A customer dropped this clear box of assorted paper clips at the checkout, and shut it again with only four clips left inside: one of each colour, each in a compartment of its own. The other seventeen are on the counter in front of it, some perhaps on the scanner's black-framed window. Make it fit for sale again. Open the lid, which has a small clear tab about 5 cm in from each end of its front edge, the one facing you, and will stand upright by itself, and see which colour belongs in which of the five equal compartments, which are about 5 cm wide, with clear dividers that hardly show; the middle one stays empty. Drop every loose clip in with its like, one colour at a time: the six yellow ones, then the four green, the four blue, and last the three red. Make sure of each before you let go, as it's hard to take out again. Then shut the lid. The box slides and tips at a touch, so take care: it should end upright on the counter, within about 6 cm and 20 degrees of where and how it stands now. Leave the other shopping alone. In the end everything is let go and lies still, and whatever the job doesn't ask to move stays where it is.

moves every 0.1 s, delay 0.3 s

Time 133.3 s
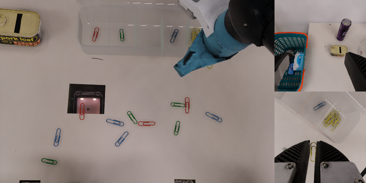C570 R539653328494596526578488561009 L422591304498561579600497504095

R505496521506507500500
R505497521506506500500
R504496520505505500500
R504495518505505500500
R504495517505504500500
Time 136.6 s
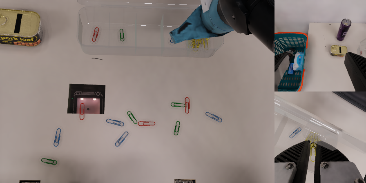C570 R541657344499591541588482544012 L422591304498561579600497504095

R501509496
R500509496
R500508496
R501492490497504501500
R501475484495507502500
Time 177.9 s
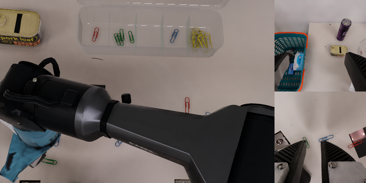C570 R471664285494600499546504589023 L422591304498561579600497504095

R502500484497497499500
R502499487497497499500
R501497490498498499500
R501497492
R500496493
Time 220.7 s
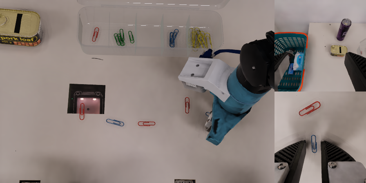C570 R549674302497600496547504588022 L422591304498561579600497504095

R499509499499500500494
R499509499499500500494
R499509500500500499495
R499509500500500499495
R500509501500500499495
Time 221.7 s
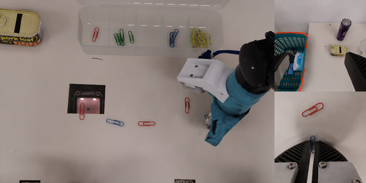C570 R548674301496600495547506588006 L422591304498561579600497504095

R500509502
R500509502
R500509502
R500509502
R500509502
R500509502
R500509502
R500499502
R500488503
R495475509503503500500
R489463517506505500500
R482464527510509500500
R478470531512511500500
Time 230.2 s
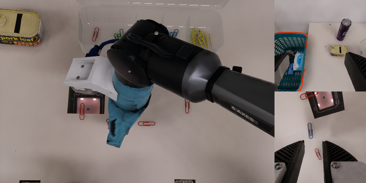C570 R505665300496600498527503596028 L422591304498561579600497504095

R498498496
R499498496
R499498497
R499499498
hold
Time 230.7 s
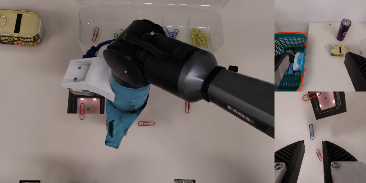C570 R504665299497600497526504597028 L422591304498561579600497504095

hold
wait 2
R495507500
R491514499
R491512500
R492513501
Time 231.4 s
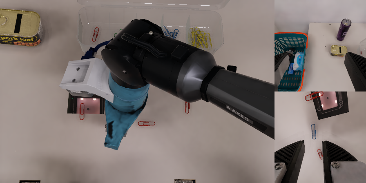C570 R504665298497600496525505597028 L422591304498561579600497504095

R493514502
R494514502501502502500
R497513501
R499512500
R500512500
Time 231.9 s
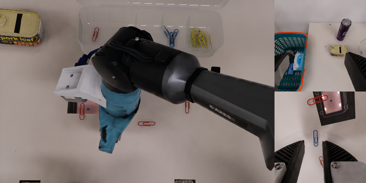C570 R501669298498600495523505597028 L422591304498561579600497504095

R500512500
R501513500
R501513500
R501509500
R501509500
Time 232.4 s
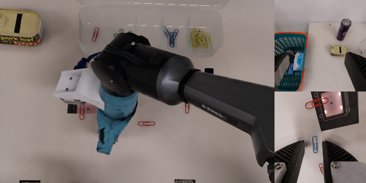C570 R501673298498600495524506597028 L422591304498561579600497504095

R501509500501502500495
R501509500501502500495
R501509500500502500494
R502509498500501500494
R502509498500500499494
R503509497499500499494
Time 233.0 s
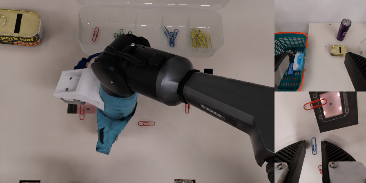C570 R500674298497600496524505597024 L422591304498561579600497504095

R503509496499500499494
R503509496499500499494
R504509495499500499495
R504509495498500498495
R504508495498500498495
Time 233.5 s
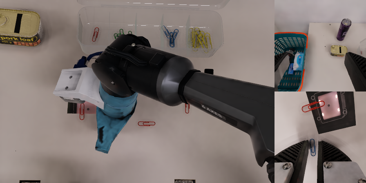C570 R500674299496600497525504597014 L422591304498561579600497504095

R504508494498500498495
R504508494498500498495
R505508494498500498495
R505508494498500498495
R505508494498500498507
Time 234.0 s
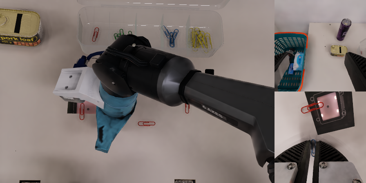C570 R500674299495600498525503597007 L422591304498561579600497504095

R505508494498500498500
R505508494498500498500
R505508494498500498500
R505508494498500498500
R504508494498500498500
R505508494498500498500
R505508494498500498500
R505496494498500498500
R506483495498500498500
R513473501500506499500
R519463509503511501500
R524462521508517504500
R530467528511521504500
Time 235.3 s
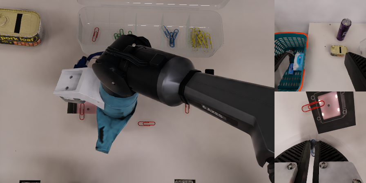C570 R501673298497600496525504597007 L422591304498561579600497504095

R526479522509516502500
R527482523509516502500
R528480526511518504500
R523481523509515504500
R525480525510516504500
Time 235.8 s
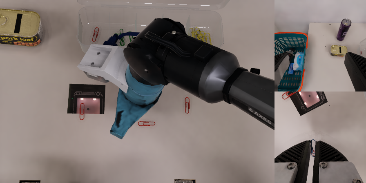C570 R509664304494600504544499590007 L422591304498561579600497504095

R528479527511518504500
R523481523510515503500
R525480525511516503500
R528478527512518504500
R524481523510515503500
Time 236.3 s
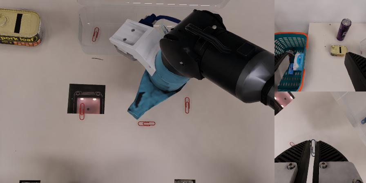C570 R519659312492599515563493577007 L422591304498561579600497504095

R521481527511516503500
R519482532512518504500
R515483539513521504500
R510485540513520504500
R505487536511517504500
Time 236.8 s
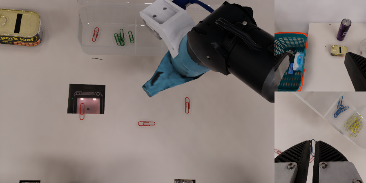C570 R527655320494596526578488562007 L422591304498561579600497504095

R503491531509513503500
R503493527508510502500
R502494524507508502500
R502494521507507502500
R502493519506506502500
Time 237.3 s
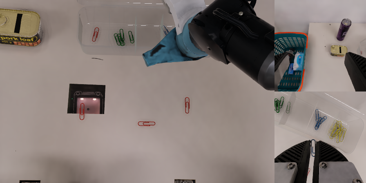C570 R529655331497593537590486541007 L422591304498561579600497504095

R502492518506505501500
R502492518506504501500
R502492518506504501500
R501491516505504501500
R501490513505503501500
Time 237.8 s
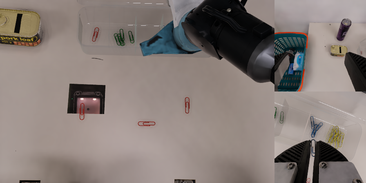C570 R529657336500591540593486533007 L422591304498561579600497504095

R502489511505502501500
R502489510504501501500
R502489509504501501500
R502490508503501501500
R501491507503501501500
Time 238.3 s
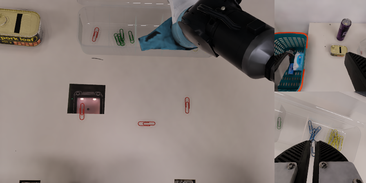C570 R529657338500591542594485530007 L422591304498561579600497504095

R500492505
R500495503
R500496501
R500497500
R500498500
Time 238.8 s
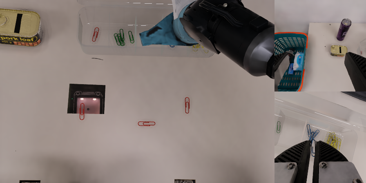C570 R529656340500590544594485529007 L422591304498561579600497504095

hold
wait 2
R500510502
R500519504
R500524503
R501527499
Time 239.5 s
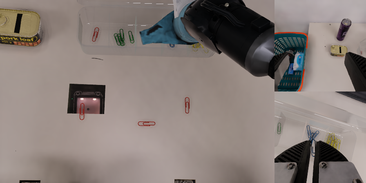C570 R529655341500589545595486529007 L422591304498561579600497504095

R502521496497500498514
R502515496498500498506
R502511496
R502510496497499498500
R501510495497499498500
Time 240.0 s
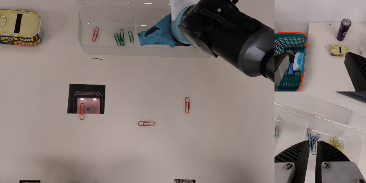C570 R529659343499588547595486528011 L422591304498561579600497504095

R501510495497499498500
R501508495
R501488491495501500500
R500469487494504502500
R499468474491506503512
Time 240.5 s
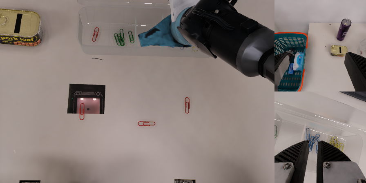C570 R529661342500589546595485528013 L422591304498561579600497504095

R498473465491508505512
R499484457490508505507
R499490468493506503500
R502500467491507504500
R505508463488509505500
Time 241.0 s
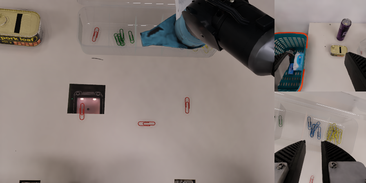C570 R530654334501593537597490523024 L422591304498561579600497504095

R506511463488510505500
R507514463487511505500
R509514466487511505500
R509514469488511505500
R506508478492508503500
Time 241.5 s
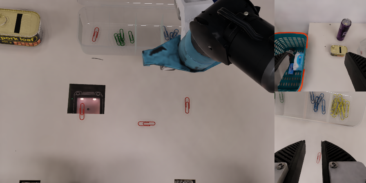C570 R531656321499597523599497515024 L422591304498561579600497504095

R504506482493506503500
R504505484494506503500
R505506483494506503500
R504505484494505503500
R503503487495504502500
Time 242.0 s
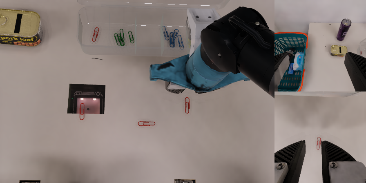C570 R534661312497599511600502505024 L422591304498561579600497504095

R502502489496503502500
R502502489496503502500
R503502489496503502500
R503502489496503502500
R502500492498502501500
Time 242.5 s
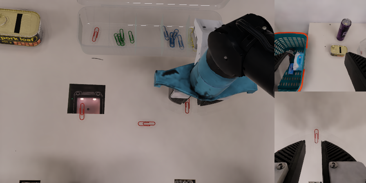C570 R535664307495600505600505498024 L422591304498561579600497504095

R501499495
R500497497
R500497497
R500497497
R500497497
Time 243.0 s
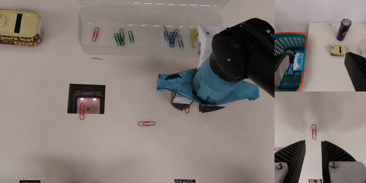C570 R536665305495600502600505496024 L422591304498561579600497504095

R500498497
R499499498
hold
hold
hold
hold
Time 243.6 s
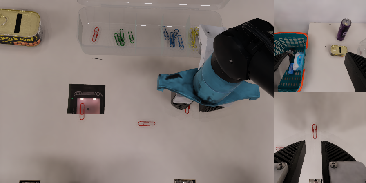C570 R536664305494600502600506495024 L422591304498561579600497504095

hold
R499507505500499500500
R498514509
R498513508
R498516509500497500500
R499517509500497500500
R500517508
R500515506
R500513504
R500513503
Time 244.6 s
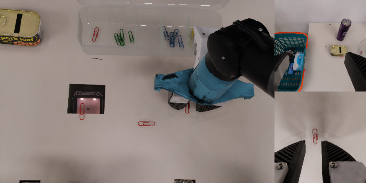C570 R535669306494600500600506497024 L422591304498561579600497504095

R500513503
R500513503
R500513503
R500510503
R500510503
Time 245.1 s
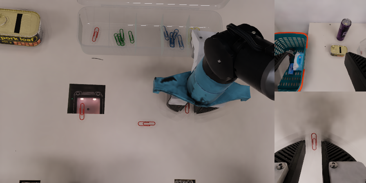C570 R535673307494600500600506497024 L422591304498561579600497504095

R500509503501499501495
R500509503501499501495
R500510503501499500494
R499509503500499500494
R499509502500499500494
R500509501500499500494
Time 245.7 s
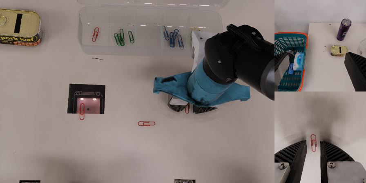C570 R535674307494600501600506497020 L422591304498561579600497504095

R500509501500499500494
R500509501500499500495
R500509501500499500495
R499509500500499500495
R500508500499499499495
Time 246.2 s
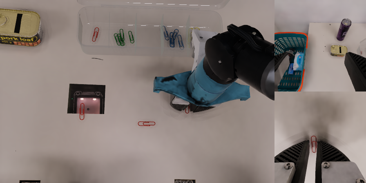C570 R535674307494600501600507497010 L422591304498561579600497504095

R501508500499499499495
R502508500499499499495
R501508500499499499507
R501508499
R501508499
R502508500
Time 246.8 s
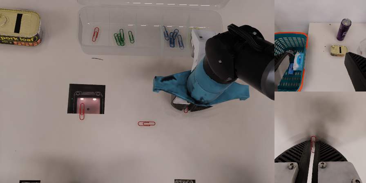C570 R535674308493600502600507497006 L422591304498561579600497504095

R502508500
R501508500
R501508499
R501508499
R501497500
R501486500
R490475504501499499500
R478463509503499498500
R467464514506500498500
R463469517507500498500
R466477516506501498500
R466481515506500498500
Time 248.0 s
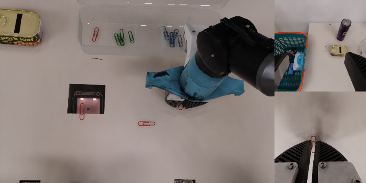C570 R530668309493600502600507499006 L422591304498561579600497504095

R465481515506500497500
R466481515506500497500
R465480516507501497500
R465480517507501498500
R466480517507501498500
